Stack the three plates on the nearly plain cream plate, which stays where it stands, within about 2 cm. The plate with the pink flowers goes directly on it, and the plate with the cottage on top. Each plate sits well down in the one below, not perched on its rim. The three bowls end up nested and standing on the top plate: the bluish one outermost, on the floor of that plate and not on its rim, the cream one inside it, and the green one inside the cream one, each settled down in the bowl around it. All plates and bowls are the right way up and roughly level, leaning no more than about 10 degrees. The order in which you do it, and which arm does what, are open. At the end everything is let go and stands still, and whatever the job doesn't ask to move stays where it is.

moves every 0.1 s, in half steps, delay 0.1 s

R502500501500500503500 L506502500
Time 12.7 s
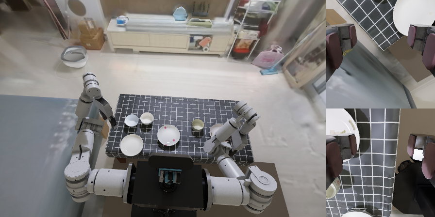C558 R629811357501600500492500400101e585765340 L409783392502600493571494430102e379740365

R504500501502502504500 L506506500498496499500
R513504506505502515500 L530520502495490493500e472496492
R521508513509502526500 L556532503492486488500e472502489
R533512520513504537500e610488534 L575546501490480484500
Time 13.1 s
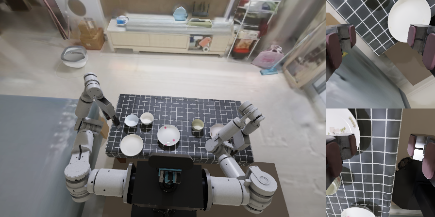C558 R630812358492600502494501400101e591764343 L416786393507599492573489433102e379742364

R539516525515506544500e633486529 L600556503490476478500
R547516525510518550500 L612562504488474474500
R546516526506528555500 L614564505488474474500
R545516528495544559500 L614566502488474474500
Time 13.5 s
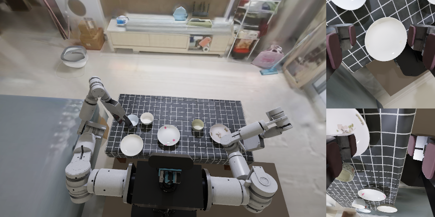C558 R637816364460591512485506401101e615760348 L438797395527595487580471448102e381752361

R543516526482556561500 L615566501485474474500
R542514528471556565500 L615566501485474474500
R542514528466554568500 L616568502488474474500
R539512525461548564500e649490433 L614566502488476474500
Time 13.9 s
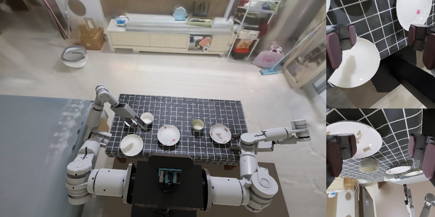C558 R645821370429567521451475416101e643753346 L464809396549586487580450467102e388768354

R539510522457542560500e649500409 L612566501487476476500
R532508509458534546500 L593558498488478480500
R523502504460528534500 L575548495490484484500
R513500500473516519500 L545532496492490491500
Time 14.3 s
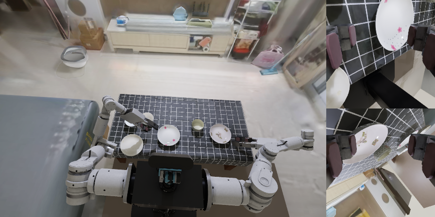C558 R651823375414544527449432447101e669752332 L486821398565575490574434485102e395782344

R508498497489506507500 L521520494495496496500
R505500497493504502500 L505510497
R505498497 L498506499
R504498498 L496504499
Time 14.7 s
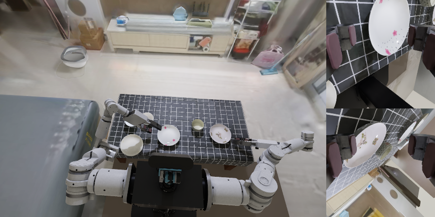C558 R652823376413541527451425456101e674752327 L491823397568572491571431489102e397786340

R504498498 L497504497
R505498497 L497506497
R505500497 L496506499
L498504499
L498502499
hold
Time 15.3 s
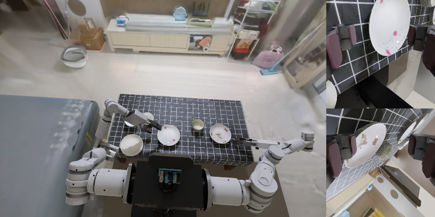C558 R652823375413541527451424457101e674752327 L491824398568572491572431489102e397786340

hold
R498500499e500500500
R497502497493500505500e508498494
R494506495485502508500e518496482
R494504492479502509500e521496478
R492504494477502509500e527494471
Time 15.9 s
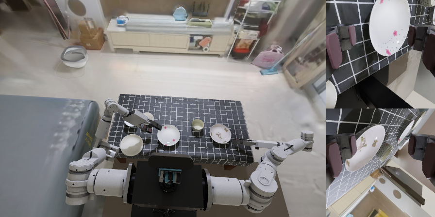C558 R651824375412540525453419464101e677751324 L491824398568572491572431489102e397786340

R494502495475502508500e534492463
R496498499475502505500e536490457
R503496503476502500500e539488452
R513502498475502495500e540486450
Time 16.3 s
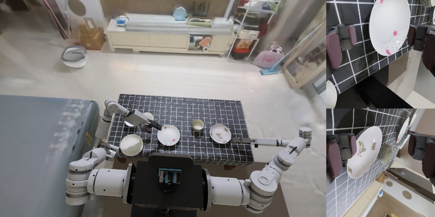C558 R650823376410539520457412480101e684749316 L491824398568572491572431489102e397786340

R522496505478504492500e542492441
R521472531489508491500e539500433
R528466545492512488500e540502429
R536460544499512486500e528494445
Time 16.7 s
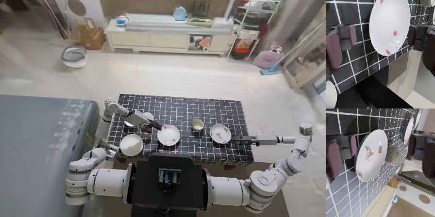C558 R653822377414548517451413497101e691746307 L491824398568572491572431489102e397786340

R530468533500508487500e519492466
R523478522499506489500e512494476
R514484515500504494500e509496484
R506494505e504498493
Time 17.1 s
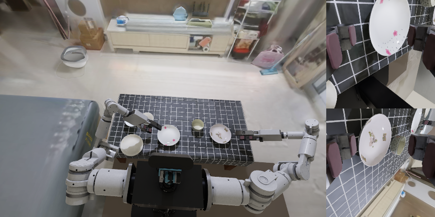C558 R659816384419555521444417501101e695745300 L491824398568572491572431489102e397786340

hold
hold
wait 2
L503508500500500500460
L506514500500498500460
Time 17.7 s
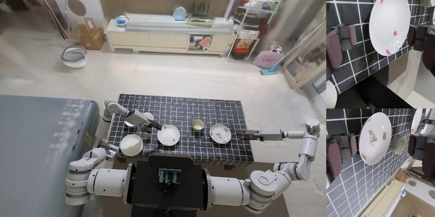C558 R659816384420555522444417501101e695745300 L491824398568573491572431489078e397786340

L511534496500498500486
L518548494500500500479
L519554493
L518554494500500500509
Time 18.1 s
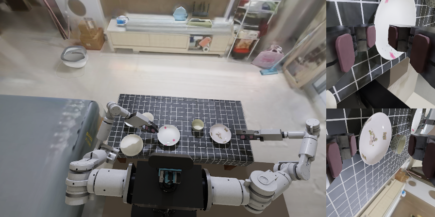C558 R659816384420555522444417501101e695745300 L493831397568573492572431489039e398789337

L515544495500500500493
L516536493497500500495
L517528496
L515522497500500500495
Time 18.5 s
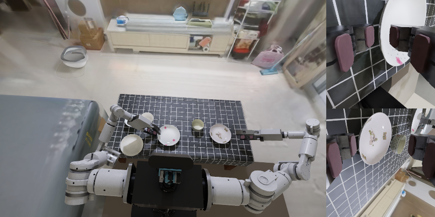C558 R659816384420555522444417501101e695745300 L497840397568573491572431490038e400791334

L513518498500500500490
L511514496
L510510498
L510508498500500500490
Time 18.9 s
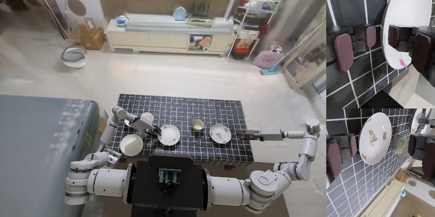C558 R659816384420555522444417501101e695745300 L499843396568573491572431490027e401792333

L506506500500500500492
L501502498500500500505
hold
hold
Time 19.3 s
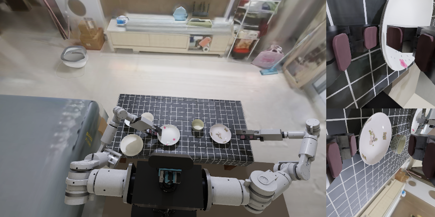C558 R659816384420555522444417501101e695745300 L500844396568573491572431490016e402793333

hold
hold
hold
hold
